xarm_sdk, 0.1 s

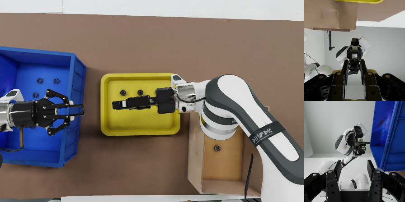R 488 79 299, -11 99 0, -1 0 -100, 55. L 476 193 275, 9 -98 -18, 100 9 -3, 23. Camera 457 2 862, 8 -4 -100, 0 -100 4
right.set_servo_cartesian([487.6, 78.9, 298.5, -90.0, 0.3, 6.3])
right.set_gripper_position(529)
left.set_servo_cartesian([476.4, 192.7, 275.2, -170.7, 79.3, 104.6])
left.set_gripper_position(225)

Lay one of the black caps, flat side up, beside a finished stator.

right.set_servo_cartesian([487.8, 78.8, 298.7, -90.1, 0.3, 6.4])
right.set_gripper_position(522)
left.set_servo_cartesian([480.7, 152.8, 292.7, -176.4, 88.5, 100.0])
left.set_gripper_position(2)
